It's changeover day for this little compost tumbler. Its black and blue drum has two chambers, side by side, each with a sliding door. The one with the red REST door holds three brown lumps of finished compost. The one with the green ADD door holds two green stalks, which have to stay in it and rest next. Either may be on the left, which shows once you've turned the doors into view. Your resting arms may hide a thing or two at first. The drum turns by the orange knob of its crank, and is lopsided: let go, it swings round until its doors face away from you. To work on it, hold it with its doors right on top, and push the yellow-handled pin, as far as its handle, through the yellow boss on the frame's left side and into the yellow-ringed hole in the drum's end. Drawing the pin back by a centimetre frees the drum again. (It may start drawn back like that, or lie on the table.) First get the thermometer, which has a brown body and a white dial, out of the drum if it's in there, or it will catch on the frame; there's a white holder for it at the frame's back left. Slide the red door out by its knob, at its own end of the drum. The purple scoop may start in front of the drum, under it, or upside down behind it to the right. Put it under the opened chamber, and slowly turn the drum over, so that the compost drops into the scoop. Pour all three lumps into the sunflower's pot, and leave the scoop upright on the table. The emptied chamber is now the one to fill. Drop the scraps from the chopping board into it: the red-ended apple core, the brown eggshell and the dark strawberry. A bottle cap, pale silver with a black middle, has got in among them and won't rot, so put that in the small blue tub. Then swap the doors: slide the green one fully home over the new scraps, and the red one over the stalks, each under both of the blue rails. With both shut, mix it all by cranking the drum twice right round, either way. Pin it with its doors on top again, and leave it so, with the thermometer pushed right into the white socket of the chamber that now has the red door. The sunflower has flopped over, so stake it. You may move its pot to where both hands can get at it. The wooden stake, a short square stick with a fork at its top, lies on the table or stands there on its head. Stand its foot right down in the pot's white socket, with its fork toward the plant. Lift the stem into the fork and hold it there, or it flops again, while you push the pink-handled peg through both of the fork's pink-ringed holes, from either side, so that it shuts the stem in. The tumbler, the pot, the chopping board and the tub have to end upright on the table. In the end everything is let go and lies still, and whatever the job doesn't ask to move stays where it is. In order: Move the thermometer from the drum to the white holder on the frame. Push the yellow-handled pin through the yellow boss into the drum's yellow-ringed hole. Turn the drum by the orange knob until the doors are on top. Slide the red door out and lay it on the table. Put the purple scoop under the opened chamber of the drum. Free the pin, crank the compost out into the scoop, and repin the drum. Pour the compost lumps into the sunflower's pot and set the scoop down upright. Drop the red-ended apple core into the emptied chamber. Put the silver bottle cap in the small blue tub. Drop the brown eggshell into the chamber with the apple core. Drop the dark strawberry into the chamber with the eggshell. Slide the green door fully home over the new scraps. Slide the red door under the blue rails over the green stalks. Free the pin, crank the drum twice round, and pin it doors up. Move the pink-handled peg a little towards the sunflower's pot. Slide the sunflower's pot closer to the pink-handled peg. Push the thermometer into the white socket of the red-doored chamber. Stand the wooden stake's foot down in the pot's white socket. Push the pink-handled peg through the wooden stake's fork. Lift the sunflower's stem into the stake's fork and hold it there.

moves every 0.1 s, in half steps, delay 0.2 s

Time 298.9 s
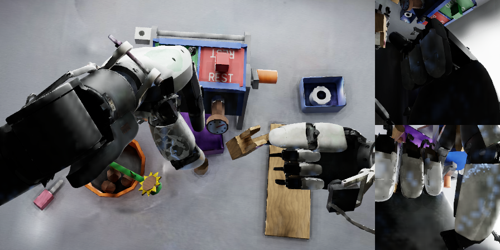C574 R528672288430464562546411501008 L503652284584544469510545589037

R468498456444538535496
R466486468454532532496
R457474475464524531496
R470478488482514518496
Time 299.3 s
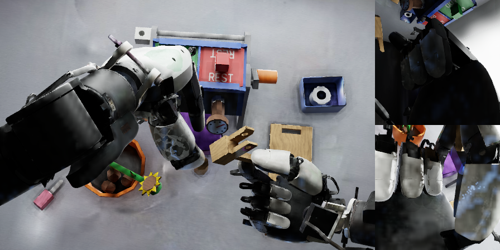C574 R522671281454475585567427514007 L503652284584544469510545589037

R487492492495504507496
hold
hold
hold
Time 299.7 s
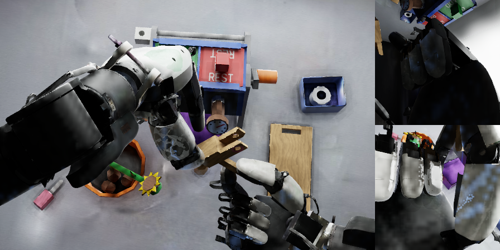C574 R517668278464480591576437516007 L503652284584544469510545589038

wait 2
L510512497
L519522493500502502500
L521528491499504504500
L523526489498506502500
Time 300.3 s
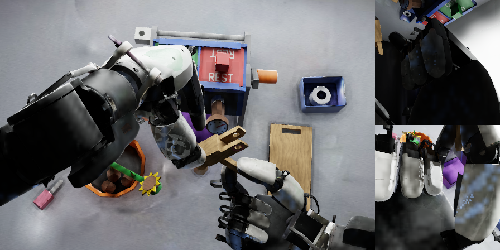C574 R517668279464480591576437516007 L504653285584544470508545589038

L519520492
L513516494
L507512495
L505508495
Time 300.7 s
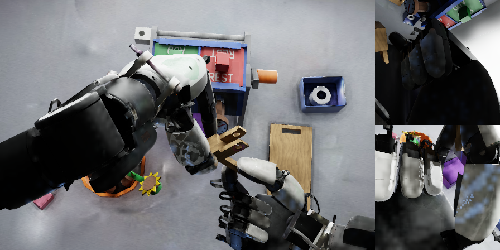C574 R518668279464480591576437516007 L507657283583545467510545588038

L503506496500502502460
L503504496500502502460
L504502498500500502476
L502502498500500500480
